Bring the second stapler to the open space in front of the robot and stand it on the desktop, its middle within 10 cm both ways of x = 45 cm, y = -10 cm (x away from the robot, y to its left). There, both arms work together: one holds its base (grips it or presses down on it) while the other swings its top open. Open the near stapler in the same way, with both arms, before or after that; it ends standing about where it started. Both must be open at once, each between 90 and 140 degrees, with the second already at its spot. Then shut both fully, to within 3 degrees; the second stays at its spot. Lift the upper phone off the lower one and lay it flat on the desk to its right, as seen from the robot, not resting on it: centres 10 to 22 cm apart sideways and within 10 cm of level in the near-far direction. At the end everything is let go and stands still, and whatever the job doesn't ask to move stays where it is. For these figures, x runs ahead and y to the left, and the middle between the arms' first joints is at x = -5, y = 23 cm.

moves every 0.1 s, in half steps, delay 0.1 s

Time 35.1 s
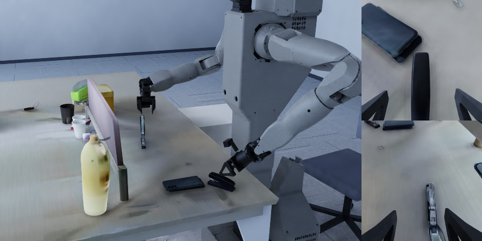C520 R453685785511545411401500488055e548642866 L545703645440567543558499582075e643587583

R467528573488504498500 L517458476499498502511
R467544569482504496500 L515464482499500502510
R469550551482506498500 L506472483497500501505
R479536522484504498500 L495484490
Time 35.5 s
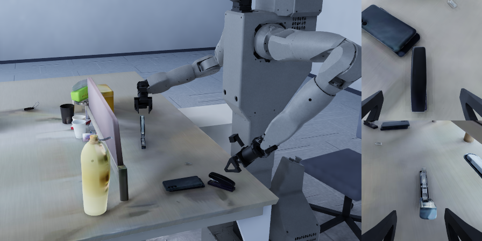C520 R447691799509537408400500490055e546644864 L550697642440568543558499581088e640575581

R487524512490502499500 L491490495
R492506504e490498499 L492492499
R493498502e494490506 L490492499
R494496504 L490492499
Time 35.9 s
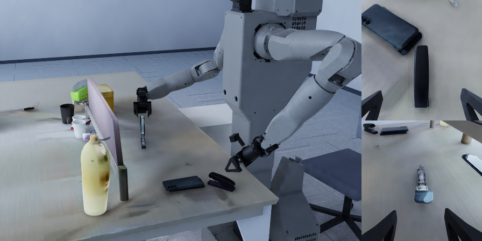C520 R446696800509531405400501491055e545648860 L551696641440568543558500582089e639573581

R497498503 L490492499
R497496503 L492494499
R499498504 L494496498
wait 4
R500508487
R500516477500502500500
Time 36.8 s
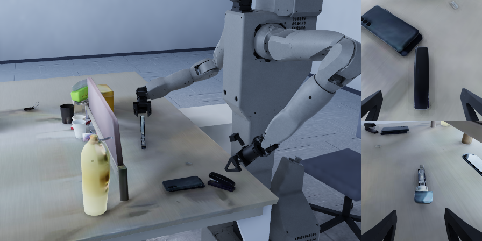C520 R446696800509531405400501490055e544647860 L550696641440567543557500582089e639573581

R501528456500504500496
R506538436498504499500
R510538436
R508528441
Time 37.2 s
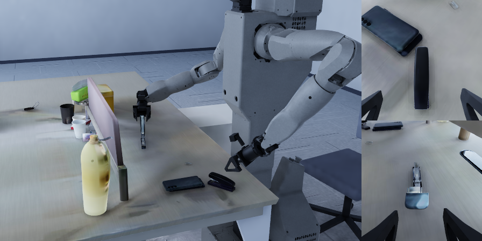C520 R445702794506532405400500494052e544650858 L550696641440567543557500582089e639573581

R501514462e496510488
R498504476e496504494
R497498490500500500472
R497496497500500500472
